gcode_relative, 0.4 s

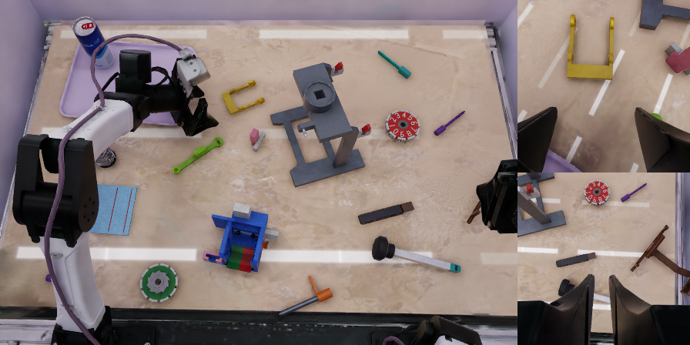R 229 -337 286, 82 5 -57, 6 -100 0, 16. L 505 135 44, 37 -79 -49, -89 -45 5, 81. Camera 1 -10 907, 37 3 -93, 2 -100 -2

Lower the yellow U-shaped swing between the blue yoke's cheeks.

T1 G91 G1 X0.0 Y0.0 Z0.0 A0.0 B0.0 C0.0 S14.9
T2 G91 G1 X5.4 Y-7.3 Z-4.0 A0.4 B0.3 C0.7 S80.9
